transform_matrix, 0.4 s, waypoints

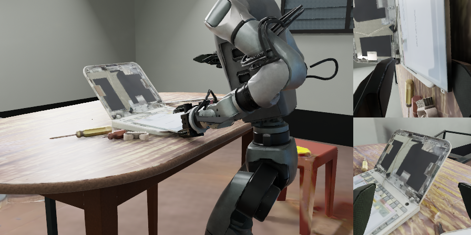R 232 -238 176, 68 73 -5, 73 -68 -1, 81. L 145 75 32, 86 -42 -29, -26 12 -96, 50. Camera -323 907 253, 48 -85 -21, -87 -49 0
right matrix: 0.042 0.730 0.682 0.232 0.028 -0.683 0.730 -0.238 0.999 -0.011 -0.049 0.176; gripper: 0.081
left matrix: -0.440 -0.264 0.858 0.145 -0.898 0.124 -0.423 0.075 0.005 -0.957 -0.291 0.032; gripper: 0.050

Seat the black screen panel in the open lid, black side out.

right matrix: 0.041 0.730 0.682 0.232 0.028 -0.683 0.730 -0.238 0.999 -0.011 -0.049 0.176; gripper: 0.082
left matrix: -0.420 -0.228 0.878 0.142 -0.906 0.055 -0.419 0.077 0.047 -0.972 -0.230 0.042; gripper: 0.000
